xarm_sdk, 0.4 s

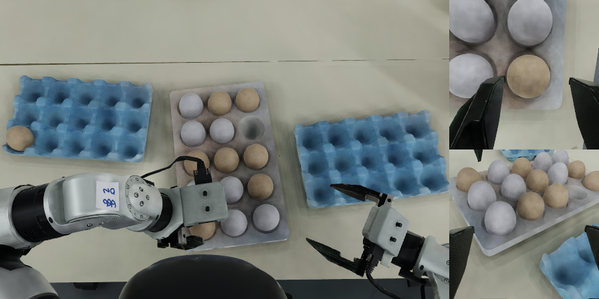R 199 -149 96, 45 85 -28, 89 -45 9, 82. L 187 39 76, 3 -46 -89, -99 -12 3, 46. Camera 65 -3 725, 35 0 -94, 1 -100 0
right.set_servo_cartesian([199.1, -149.0, 96.0, 161.4, -72.9, 81.1])
right.set_gripper_position(850)
left.set_servo_cartesian([186.8, 39.1, 75.7, 177.8, -27.5, -81.9])
left.set_gripper_position(476)

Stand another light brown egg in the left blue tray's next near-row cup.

left.set_servo_cartesian([191.1, 37.4, 48.6, 178.6, -27.7, -82.5])
left.set_gripper_position(464)
